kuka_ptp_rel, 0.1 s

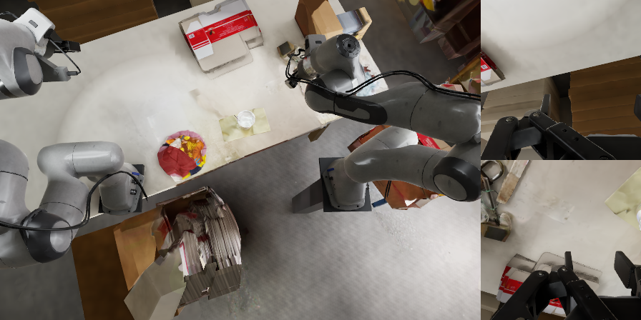R joints 33 -36 3 -165 8 152 -22, 330 -229 258, 28 25 -93, -77 64 -6, 50. L joints 2 -64 9 -160 4 126 4, 350 537 418, 50 1 -86, -2 100 -1, 88. Camera -247 -8 1247, 25 -2 -97, -2 -100 1

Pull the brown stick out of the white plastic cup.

R: PTP_REL {A1 3.00, A2 3.62, A3 0.10, A4 1.78, A5 1.29, A6 0.81, A7 -2.58}
R: GRIP(50.3)
